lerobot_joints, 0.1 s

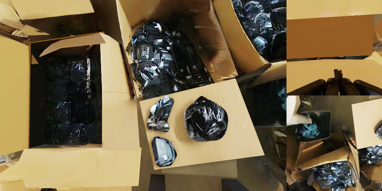R joints 44 -126 111 -96 -70 -40, 378 -285 610, 48 1 -88, 2 100 2, 87. L joints 171 -55 137 -212 -147 56, 166 661 281, 88 21 -42, -16 97 16, 0. Camera 454 196 847, 12 12 -99, 1 -99 -12
{"right_j1.pos": 44.1, "right_j2.pos": -126.4, "right_j3.pos": 111.4, "right_j4.pos": -96.2, "right_j5.pos": -69.7, "right_j6.pos": -40.1, "right_grip.pos": 99, "left_j1.pos": 170.5, "left_j2.pos": -55.3, "left_j3.pos": 137.3, "left_j4.pos": -212.2, "left_j5.pos": -147.4, "left_j6.pos": 55.8, "left_grip.pos": 0}

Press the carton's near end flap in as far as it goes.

{"right_j1.pos": 44.1, "right_j2.pos": -126.4, "right_j3.pos": 111.4, "right_j4.pos": -96.2, "right_j5.pos": -69.7, "right_j6.pos": -40.1, "right_grip.pos": 99, "left_j1.pos": 168.1, "left_j2.pos": -56.5, "left_j3.pos": 137.3, "left_j4.pos": -215.5, "left_j5.pos": -147.1, "left_j6.pos": 50.4, "left_grip.pos": 0}
